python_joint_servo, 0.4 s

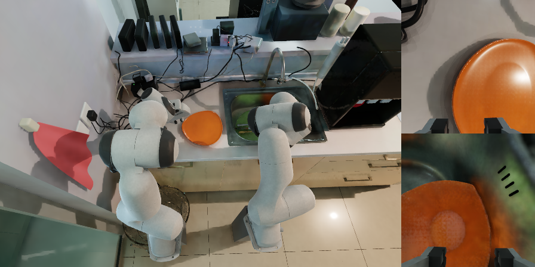R joints 11 46 -44 -126 -41 189 91, 512 -556 -39, 23 -50 -84, -41 -83 38, 41. L joints -25 12 18 -130 -43 137 69, 525 142 95, 2 -41 -91, 3 -91 41, 28. Camera -143 48 1095, 50 -2 -87, -9 -100 -2
right.servo_j([0.189, 0.801, -0.765, -2.197, -0.712, 3.294, 1.589])
right.gripper.move(0.041)
left.servo_j([-0.429, 0.206, 0.316, -2.274, -0.752, 2.390, 1.211])
left.gripper.move(0.028)

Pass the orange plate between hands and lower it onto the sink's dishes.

right.servo_j([0.224, 0.747, -0.787, -2.244, -0.723, 3.278, 1.585])
right.gripper.move(0.040)
left.servo_j([-0.429, 0.288, 0.277, -2.280, -0.852, 2.476, 1.253])
